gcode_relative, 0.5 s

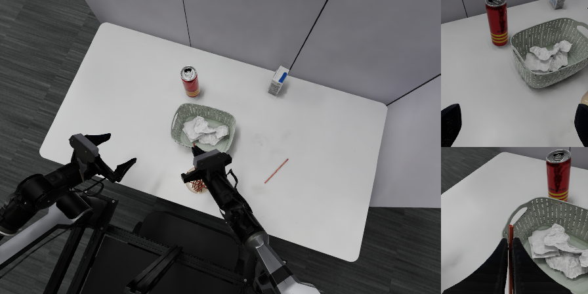R 264 17 218, 56 71 -43, 68 -69 -26, 2. L 198 222 227, 72 -31 -62, -39 -92 1, 99. Camera 147 -100 945, 20 7 -98, 32 -95 0

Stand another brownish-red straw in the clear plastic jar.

T1 G91 G1 X-0.3 Y0.7 Z0.1 A0.6 B0.2 C0.2 S0.0
T2 G91 G1 X0.0 Y0.0 Z0.0 A0.0 B0.0 C0.0 S99.5
